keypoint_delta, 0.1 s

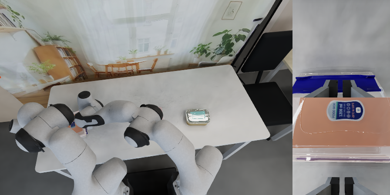R -437 1111 547, -21 97 -11, -39 2 92, 6. L -631 1120 475, 50 84 24, -38 -3 92, 6. Camera 1182, -2 83 55, 100 2 0

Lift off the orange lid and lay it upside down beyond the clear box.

R500503501497500499494498508 L503494501496504496499503487
